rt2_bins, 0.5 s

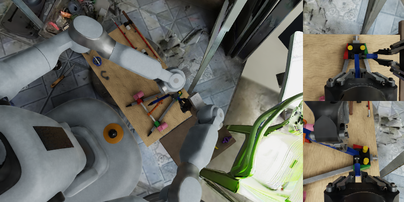R 557 -54 209, -1 50 -87, 100 2 0, 13. L 526 -2 242, 6 1 -100, 2 -100 -1, 12. Camera 279 -181 1424, 13 17 -98, 81 -58 0

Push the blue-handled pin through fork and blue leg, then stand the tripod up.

0 128 139 128 128 128 128 255 128 128 128 128 128 128 255
